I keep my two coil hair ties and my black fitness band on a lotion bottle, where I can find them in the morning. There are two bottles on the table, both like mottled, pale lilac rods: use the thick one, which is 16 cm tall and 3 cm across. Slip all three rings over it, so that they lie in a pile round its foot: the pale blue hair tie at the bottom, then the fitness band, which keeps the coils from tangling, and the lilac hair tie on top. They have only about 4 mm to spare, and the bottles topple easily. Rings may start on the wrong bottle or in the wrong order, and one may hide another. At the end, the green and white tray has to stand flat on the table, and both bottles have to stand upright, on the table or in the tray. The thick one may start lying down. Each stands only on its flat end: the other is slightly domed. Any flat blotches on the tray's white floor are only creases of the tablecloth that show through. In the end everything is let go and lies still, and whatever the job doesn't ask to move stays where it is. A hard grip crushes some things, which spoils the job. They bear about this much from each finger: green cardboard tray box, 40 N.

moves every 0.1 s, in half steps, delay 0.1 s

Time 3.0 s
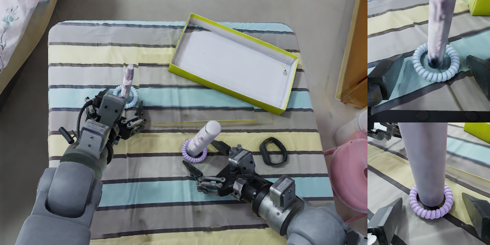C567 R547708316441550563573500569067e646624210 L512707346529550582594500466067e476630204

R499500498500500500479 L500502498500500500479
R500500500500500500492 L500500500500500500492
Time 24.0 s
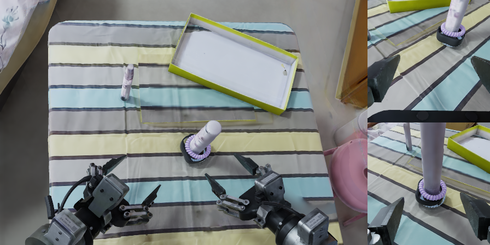C567 R556687303452551571581495559071e658613196 L521690300559545567576495436084e440603185

hold
hold
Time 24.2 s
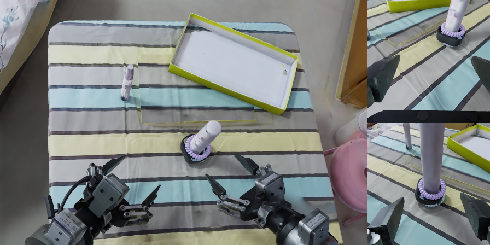C567 R556688303452551571581495559071e658613196 L521690300559545567576495436084e440603185

hold
hold
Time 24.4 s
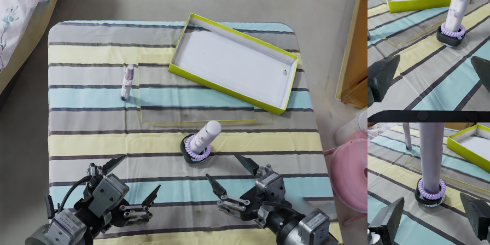C567 R556688303452551571581495559071e658613196 L521690300559545567576495436084e440603185

hold
hold
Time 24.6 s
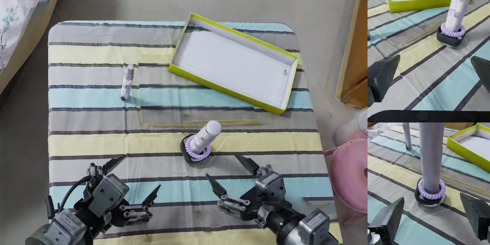C567 R556688303452551571581495559071e658613196 L521690300559545567576495436084e440603185

hold
hold
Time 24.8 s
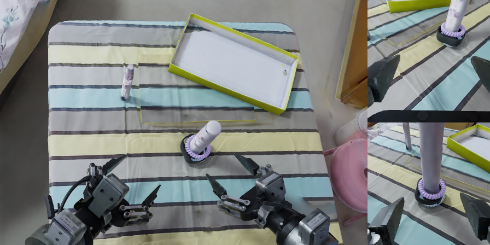C567 R556688303452551571581495559071e658613196 L521690300559545567576495436084e440603185

hold
hold
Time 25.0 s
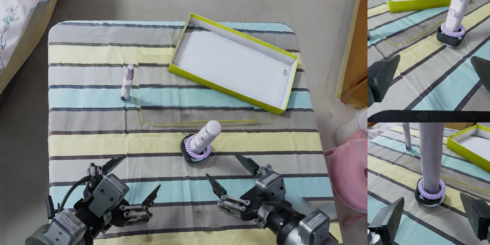C567 R556688303452551571581495559071e658613196 L521690300559545567576495436084e440603185

hold
hold
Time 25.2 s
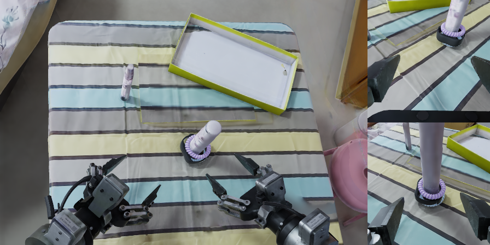C567 R556688303452551571581495559071e658613196 L521690300559545567576495436084e440603185

done
